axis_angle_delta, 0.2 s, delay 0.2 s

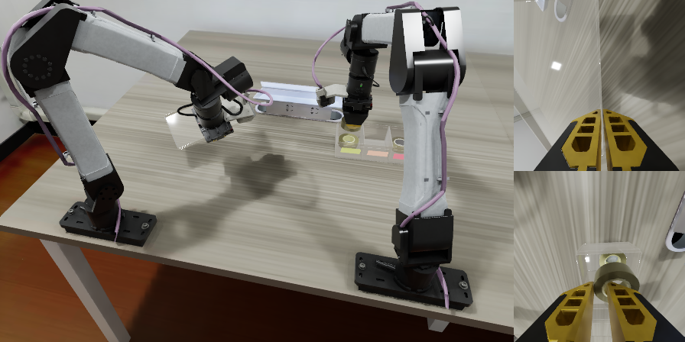R 389 -181 91, -1 -1 -100, 100 4 -1, 16. L 269 148 97, 52 12 -84, -65 -58 -49, 1. Camera -412 -124 608, 73 18 -66, 23 -97 -1

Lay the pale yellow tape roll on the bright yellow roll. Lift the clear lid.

right position: 0.1 0.0 0.0; rotation: 0.21 -0.61 0.77 0.2; gripper: 0.1
left position: 1.5 -0.7 2.1; rotation: 0.12 -0.93 -0.35 9.5; gripper: 0.0
